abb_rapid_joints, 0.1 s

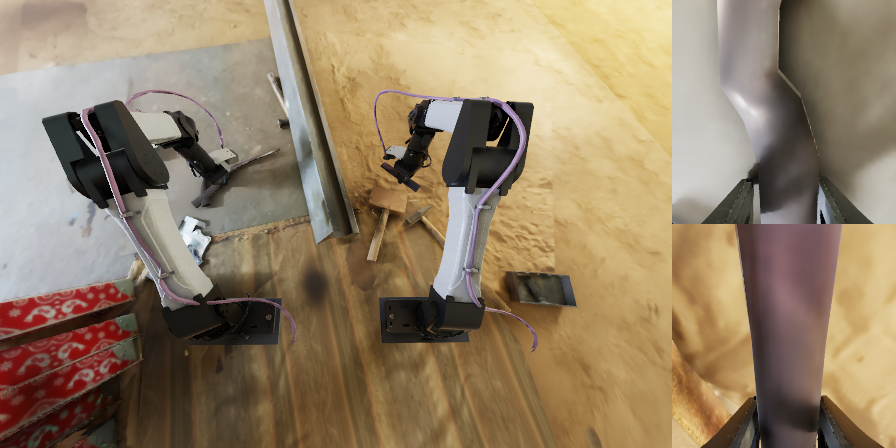R joints -4 151 112 -60 1 -50, 438 -259 32, -17 0 -99, 72 -69 -12, 27. L joints 21 151 108 -47 0 62, 438 397 14, 0 -1 -100, -65 -76 1, 30. Camera 61 -4 655, 31 -2 -95, -1 -100 2
T_ROB_R: MoveAbsJ [-3.5,150.9,111.8,-60.3,0.6,-50.2], vmax, fine, tool0;
T_ROB_R: g_MoveTo 26.9;
T_ROB_L: MoveAbsJ [21.1,150.8,107.6,-47.0,0.4,61.6], vmax, fine, tool0;
T_ROB_L: g_MoveTo 29.7;

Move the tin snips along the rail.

T_ROB_R: MoveAbsJ [-1.1,137.3,103.2,-62.5,-2.9,-42.1], vmax, fine, tool0;
T_ROB_R: g_MoveTo 0.0;
T_ROB_L: MoveAbsJ [21.6,145.6,106.3,-50.5,1.2,70.7], vmax, fine, tool0;
T_ROB_L: g_MoveTo 0.0;
